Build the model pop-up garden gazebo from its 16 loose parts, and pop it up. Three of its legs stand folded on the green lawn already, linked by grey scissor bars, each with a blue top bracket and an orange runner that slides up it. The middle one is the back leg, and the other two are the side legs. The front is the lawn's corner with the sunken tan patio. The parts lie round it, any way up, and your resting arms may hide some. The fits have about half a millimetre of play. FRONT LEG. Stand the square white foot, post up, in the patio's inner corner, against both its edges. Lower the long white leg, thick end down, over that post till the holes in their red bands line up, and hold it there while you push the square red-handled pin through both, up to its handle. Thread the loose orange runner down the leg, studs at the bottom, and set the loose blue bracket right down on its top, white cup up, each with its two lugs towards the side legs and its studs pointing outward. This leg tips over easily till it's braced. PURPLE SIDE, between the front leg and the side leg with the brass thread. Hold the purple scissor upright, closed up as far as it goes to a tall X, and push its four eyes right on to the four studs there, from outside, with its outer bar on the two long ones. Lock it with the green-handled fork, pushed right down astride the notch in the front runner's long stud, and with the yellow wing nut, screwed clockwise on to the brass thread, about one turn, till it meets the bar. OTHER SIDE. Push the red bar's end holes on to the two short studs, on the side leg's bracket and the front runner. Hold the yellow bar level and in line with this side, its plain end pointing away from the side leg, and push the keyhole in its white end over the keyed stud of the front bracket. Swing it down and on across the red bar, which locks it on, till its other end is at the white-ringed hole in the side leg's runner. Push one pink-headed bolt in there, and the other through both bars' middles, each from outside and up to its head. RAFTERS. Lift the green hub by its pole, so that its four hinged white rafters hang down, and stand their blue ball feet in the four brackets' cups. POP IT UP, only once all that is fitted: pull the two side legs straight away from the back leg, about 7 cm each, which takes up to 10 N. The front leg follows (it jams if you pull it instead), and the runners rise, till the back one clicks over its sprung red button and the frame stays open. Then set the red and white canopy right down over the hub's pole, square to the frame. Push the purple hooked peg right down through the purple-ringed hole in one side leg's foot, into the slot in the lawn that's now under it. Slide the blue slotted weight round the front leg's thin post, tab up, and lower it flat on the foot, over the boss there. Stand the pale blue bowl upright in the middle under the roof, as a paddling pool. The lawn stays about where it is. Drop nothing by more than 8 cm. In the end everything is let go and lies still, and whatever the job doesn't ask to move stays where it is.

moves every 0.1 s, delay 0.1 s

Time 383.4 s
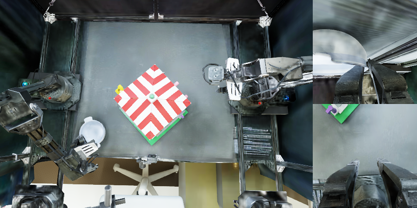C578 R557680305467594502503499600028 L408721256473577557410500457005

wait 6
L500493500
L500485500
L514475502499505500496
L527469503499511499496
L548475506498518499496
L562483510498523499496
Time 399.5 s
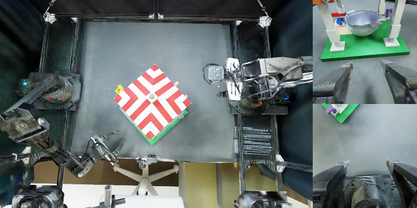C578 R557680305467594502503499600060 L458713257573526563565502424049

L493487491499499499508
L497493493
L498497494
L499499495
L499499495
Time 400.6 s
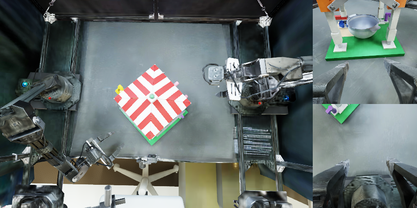C578 R557680305467594502503499600060 L456708255572526564566501425059

hold
hold
hold
hold
hold
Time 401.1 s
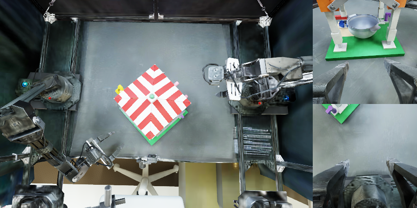C578 R557680305467594502503499600060 L455708255572526564566501425059

hold
hold
hold
hold
hold
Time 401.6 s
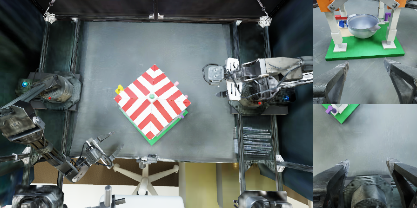C578 R557680305467594502503499600060 L456708255572526564566501425059

done
